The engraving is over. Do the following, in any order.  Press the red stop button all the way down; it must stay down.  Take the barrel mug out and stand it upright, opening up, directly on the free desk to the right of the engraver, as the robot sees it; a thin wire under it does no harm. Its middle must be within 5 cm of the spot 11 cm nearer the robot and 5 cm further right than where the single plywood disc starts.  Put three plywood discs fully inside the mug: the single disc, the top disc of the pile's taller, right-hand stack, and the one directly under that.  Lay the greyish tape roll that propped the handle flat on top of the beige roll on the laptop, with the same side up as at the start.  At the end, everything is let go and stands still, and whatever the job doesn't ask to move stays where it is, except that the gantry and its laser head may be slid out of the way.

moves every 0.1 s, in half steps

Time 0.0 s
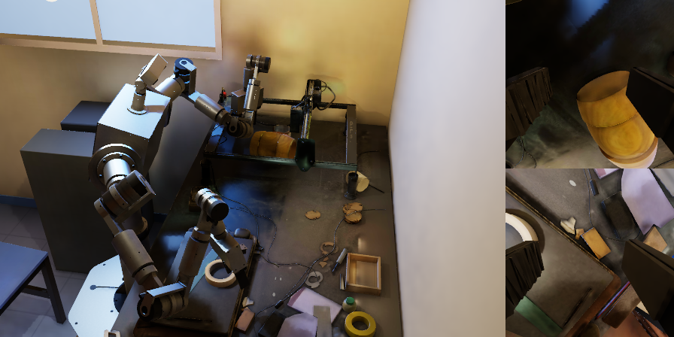C535 R490783512527596501549487414072e449767477 L493783737494600502574503567072e493764697

L501498510502496500500e505498508
R502496504 L502492538504488504500e519498532
R502496504 L506484574509476507500e537492565
L503476604511466509500e546486594
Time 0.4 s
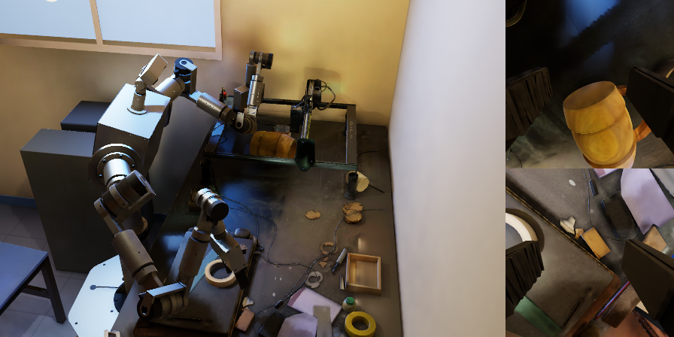C535 R490783512527596501549487414072e449767477 L494781747491599504567503575072e498763706

L493468623511460509500e548480616
L480464637511454509500e542474632
L466462640509452511500e531472642
L452460636507454511500e518468641
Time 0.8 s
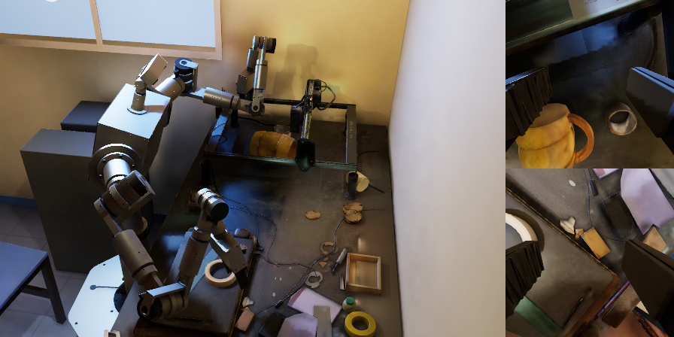C535 R490783512527596501549487414072e450767477 L490773775482598507540501592072e505757732

L444464622505458510500e505468632
L444470598503464508500e493474613
L451476573503472506500e489480588
L468484545502482504500e491488551
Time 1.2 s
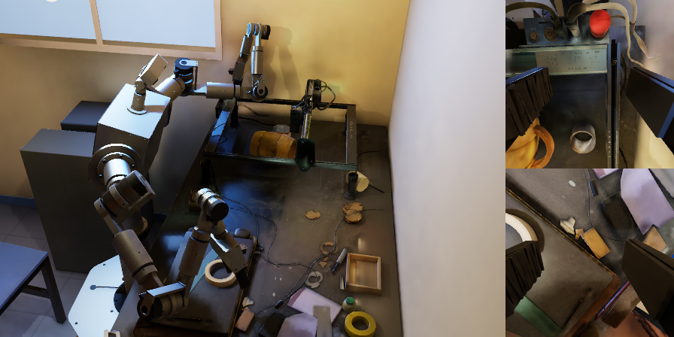C535 R490783512527596501549487414072e450767477 L480767794477597503518501598072e505752752

L486494518502492502500e496496521
L494498505
L496498502
L496498502
L496500502
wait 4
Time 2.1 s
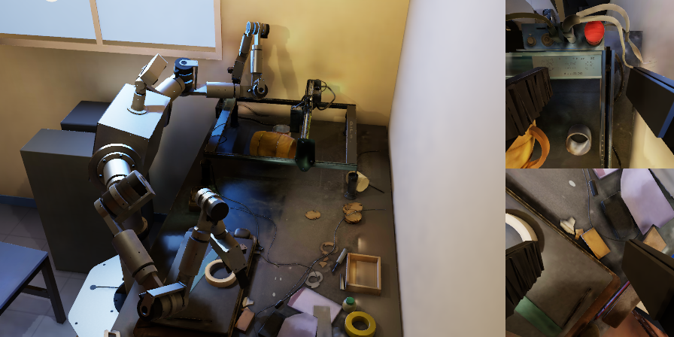C535 R491783512527596501549487414072e450767477 L479767795476597503516501599072e505751754

L498500500500500500460
L496502500500500500460
L492504503500500500460e512484479
L488504505500500500464e515478474
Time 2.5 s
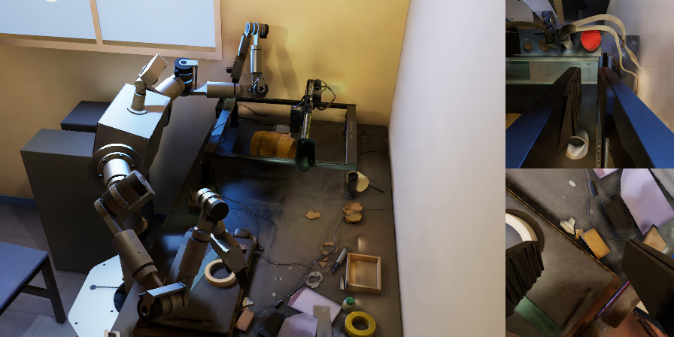C535 R491783512527596501549487414072e450767477 L478767796475597504515500599007e506751753

L492506501498500498485
L490506503
L488506505
L488504505e507490489
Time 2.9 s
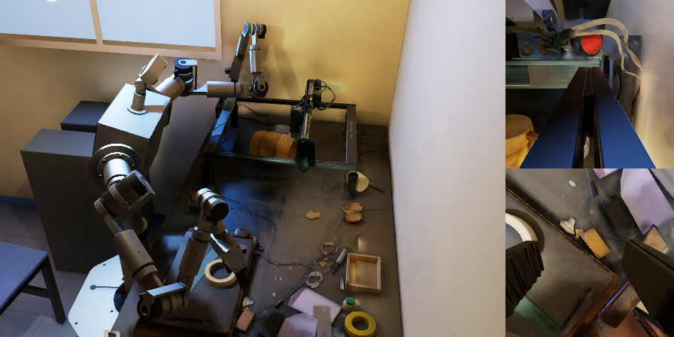C535 R491783512527596501549487414072e450767477 L475768797476597504515500599000e506750752

L488504503e507488487
L490506501
L484512504
L478516504
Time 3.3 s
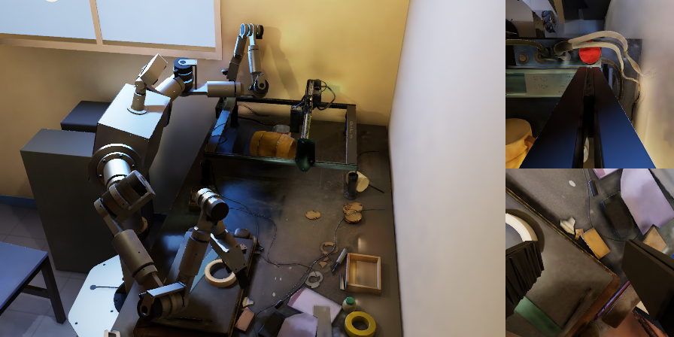C535 R491783512527596501549487414072e450767477 L473770797476597503516500599000e507749751

L486510503
L490506503
L488508501
L492508501
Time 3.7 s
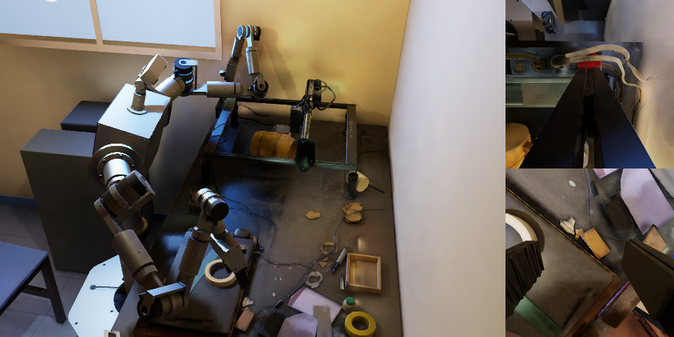C535 R491783512527596501549487414072e450767477 L470772798476597503515500599000e506751752

L498506500
L498506500
L498506500
L500506500
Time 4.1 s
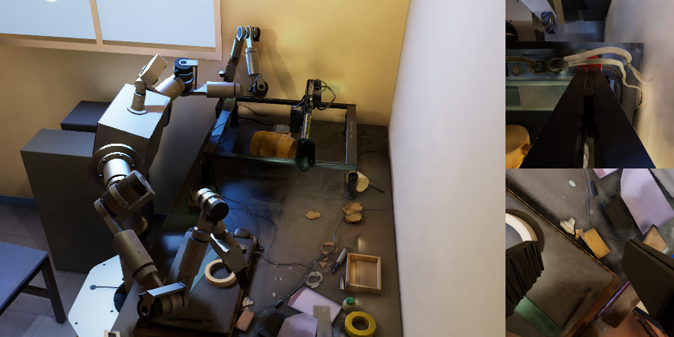C535 R491783512527596501549487414072e450767477 L470773798476597503515500599000e506751752

L500508500
L500508500
L498506500
hold
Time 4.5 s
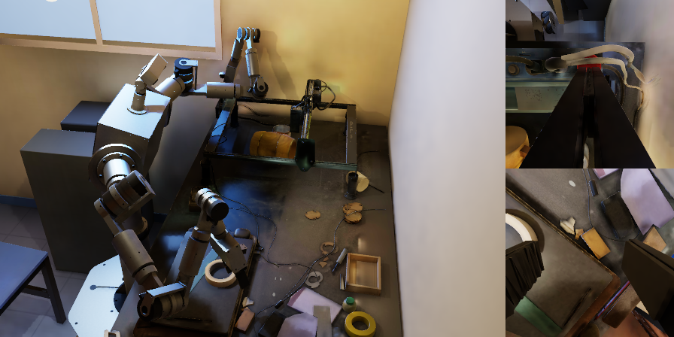C535 R491783512527596501549487414072e450767477 L470774798476597503516500599000e506752752

hold
L504490500
L506478499
L504484500
L510488497500500500531
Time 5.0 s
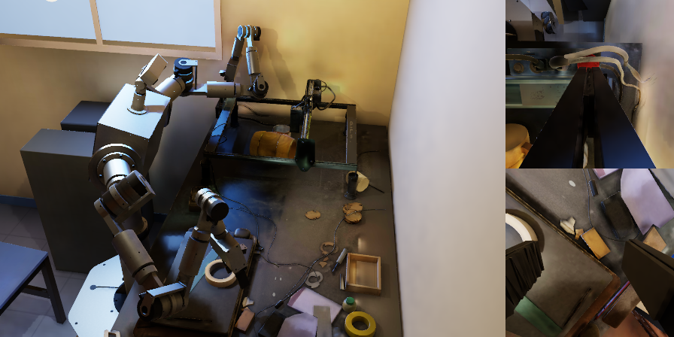C535 R491783512527596501549487414072e450767477 L471772798476597504515500599009e506750752

L518484496500502500531
L522482498500502500512
L522482498
L518486496
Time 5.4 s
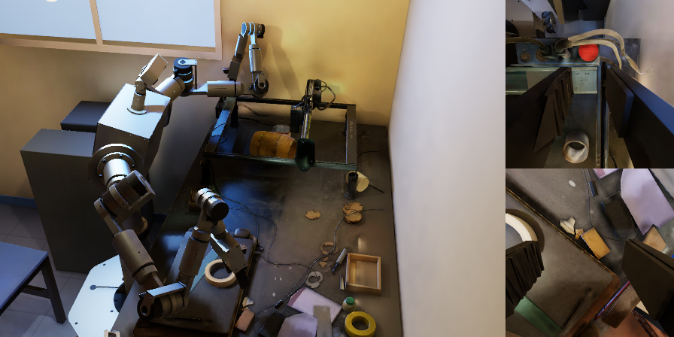C535 R491783512527596501549487414072e450767477 L475768797476597504516500599031e507748751

L518488496500500500507
L522486498500500500507
L518490498e510478483
L506496499e507486485
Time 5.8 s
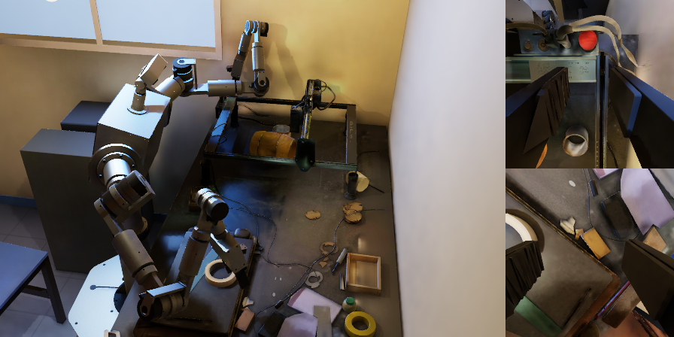C535 R491783512527596501549487414072e450767477 L478766797476597504516500599037e509745749

hold
hold
hold
L502500502e500502500
L507500507502504498500e498502502
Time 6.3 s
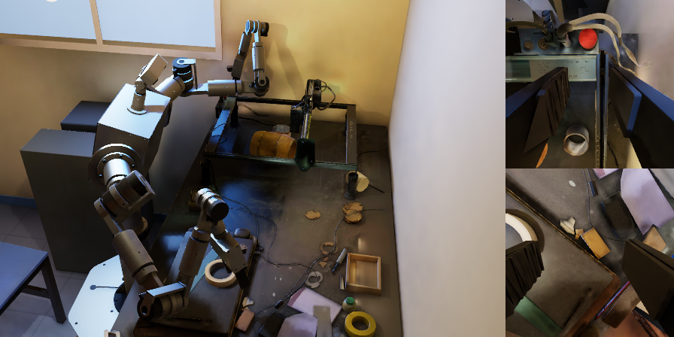C535 R491783512527596501549487414072e450767477 L479766797476597504517500599037e509744749

L514500517506510495500e497506506
L521498524507516493500e495508511
L527496531509520493500e493510515
L534492537511524491500e492510517
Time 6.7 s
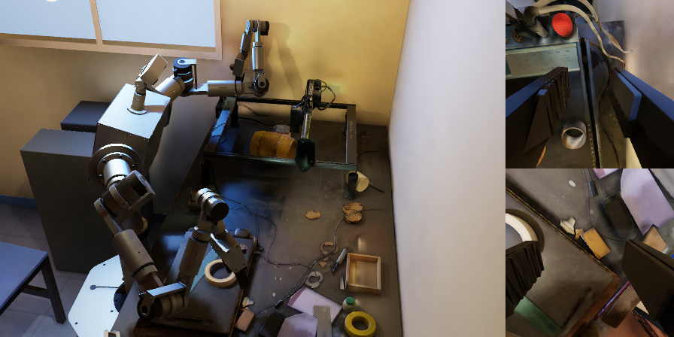C535 R491783512527596501549487414072e450767477 L484765803483598512529493596037e508746751

L540490540513530491500e492512519
L544486542513534491500e490514521
L548484539515538492500e488514523
L552480537516542494500e486516524
